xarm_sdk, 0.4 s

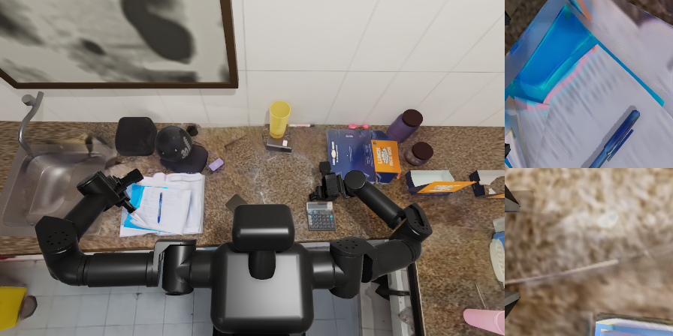R 330 -286 12, 1 0 -100, 5 -100 0, 73. L 286 582 96, 0 -1 -100, -77 -64 0, 100. Camera -26 14 1255, 38 2 -92, 1 -100 -1
right.set_servo_cartesian([330.2, -286.3, 12.2, -179.7, -0.4, 2.8])
right.set_gripper_position(580)
left.set_servo_cartesian([286.4, 582.0, 95.9, 180.0, -0.4, -50.2])
left.set_gripper_position(798)

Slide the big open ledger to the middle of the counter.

right.set_servo_cartesian([335.6, -286.7, 47.5, -179.8, -0.3, 2.8])
right.set_gripper_position(571)
left.set_servo_cartesian([284.5, 619.7, 89.7, 179.5, 0.1, -64.7])
left.set_gripper_position(797)
